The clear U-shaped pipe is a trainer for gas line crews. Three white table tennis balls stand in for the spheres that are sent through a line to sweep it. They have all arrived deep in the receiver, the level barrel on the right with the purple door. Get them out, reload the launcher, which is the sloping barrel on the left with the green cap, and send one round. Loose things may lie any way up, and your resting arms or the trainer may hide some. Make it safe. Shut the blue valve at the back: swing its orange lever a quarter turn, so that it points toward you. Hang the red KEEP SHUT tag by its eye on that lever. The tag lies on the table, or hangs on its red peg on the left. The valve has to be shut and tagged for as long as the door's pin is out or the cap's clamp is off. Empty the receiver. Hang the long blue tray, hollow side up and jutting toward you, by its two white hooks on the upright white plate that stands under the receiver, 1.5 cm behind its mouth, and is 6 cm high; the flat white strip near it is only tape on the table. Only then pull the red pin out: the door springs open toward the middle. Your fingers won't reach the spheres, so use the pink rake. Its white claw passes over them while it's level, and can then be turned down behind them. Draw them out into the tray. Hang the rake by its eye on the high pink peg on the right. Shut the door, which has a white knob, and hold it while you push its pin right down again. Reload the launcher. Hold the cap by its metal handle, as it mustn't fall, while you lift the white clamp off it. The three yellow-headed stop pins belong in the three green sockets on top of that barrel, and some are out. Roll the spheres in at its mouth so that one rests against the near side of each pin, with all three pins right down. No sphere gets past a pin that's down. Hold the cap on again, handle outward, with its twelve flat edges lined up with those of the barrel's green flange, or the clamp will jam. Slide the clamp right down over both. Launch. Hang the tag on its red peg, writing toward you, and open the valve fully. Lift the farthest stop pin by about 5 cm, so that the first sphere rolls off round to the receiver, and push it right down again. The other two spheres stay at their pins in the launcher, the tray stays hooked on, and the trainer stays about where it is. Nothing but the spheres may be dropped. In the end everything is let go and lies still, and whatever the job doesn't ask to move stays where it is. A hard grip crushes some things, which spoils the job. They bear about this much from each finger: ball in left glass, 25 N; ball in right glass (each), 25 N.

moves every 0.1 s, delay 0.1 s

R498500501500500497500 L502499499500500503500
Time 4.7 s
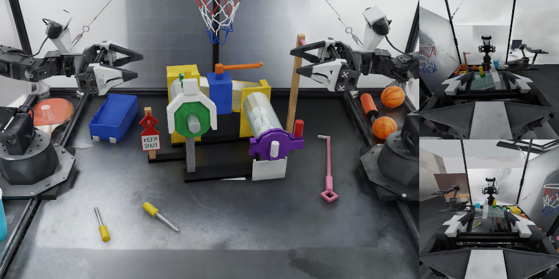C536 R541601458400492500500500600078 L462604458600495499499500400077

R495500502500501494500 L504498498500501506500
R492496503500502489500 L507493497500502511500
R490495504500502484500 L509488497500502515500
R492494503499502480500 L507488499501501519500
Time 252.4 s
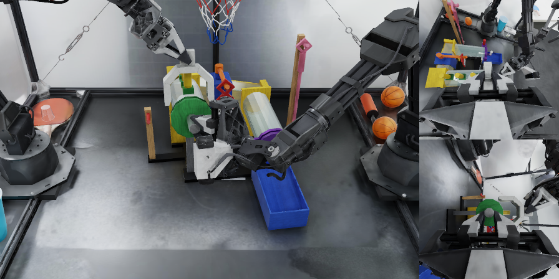C536 R488628438432516571497402520022 L488601455571570495513480403016

L502498498
R500501502 L502498497
R500501504 L501498497
R500500505 L500499498
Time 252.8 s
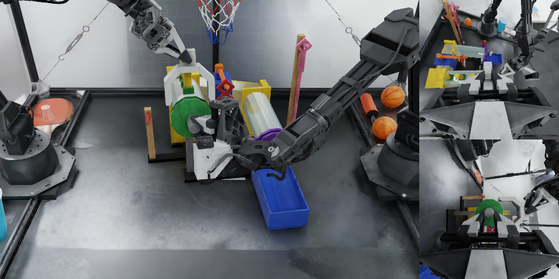C536 R487628438431516571497402519022 L488601455572569495513480403016

R500502504 L500499497
R501502503 L500499498
L500498498
L500498498
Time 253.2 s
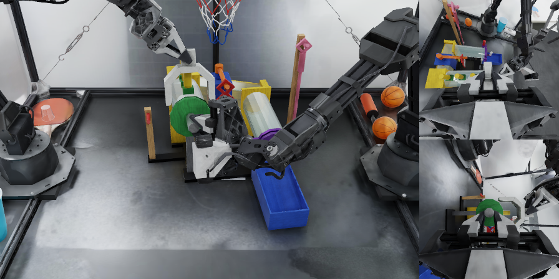C536 R487628439432516571497402519022 L488601455572569495513480403016

L500498498
L500499497
L500499498
L500499498
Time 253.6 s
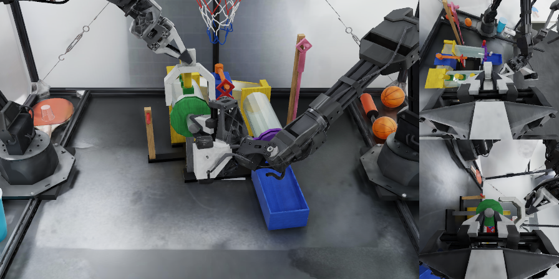C536 R487628439431516571497402519022 L488601455572569495513480403016

L500499498
L500499498
L500499498
L500499498
L500499498
L500499498
L500502496500500501490
L500505494
L500508493
L500511494
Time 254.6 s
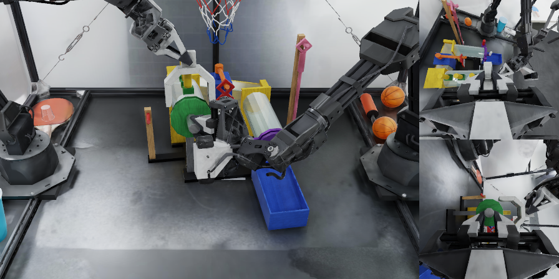C536 R487628439431516571497402520022 L488601454572569495513480403016

L500510496
L499508496
L499509496
L499511495
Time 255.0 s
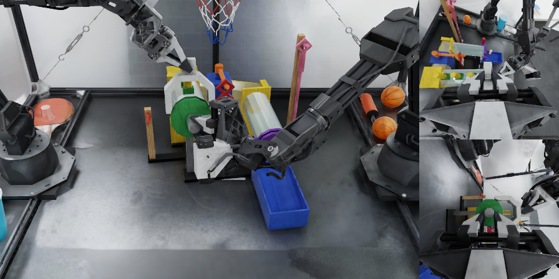C536 R487628439431516571497402520022 L488606453571570495513480403016

L499513495
L500515494
L500515495
L500517495
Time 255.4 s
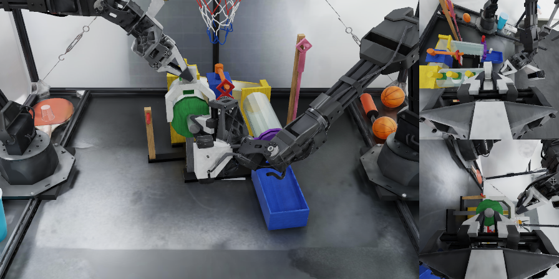C536 R487628439431516571497402520022 L488610452572569495513480403016

L500515495
L500511496
L500509496
L500509497
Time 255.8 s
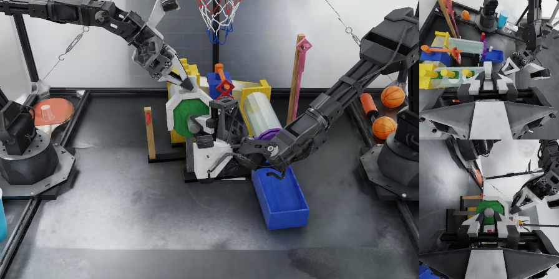C536 R487628439431516571497402520022 L488614451572569495513480403016

L500509496
L500508496
L500505498
L501502500
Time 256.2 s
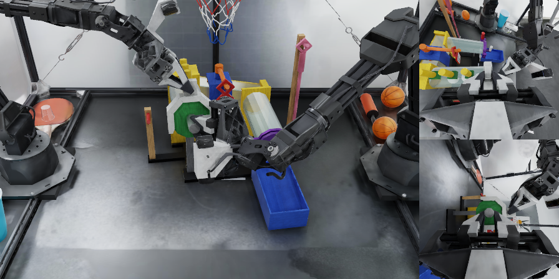C536 R487628439431516571497402520022 L489616451572569495513480403016

L500503500
L500503500
L500503500
L500503499
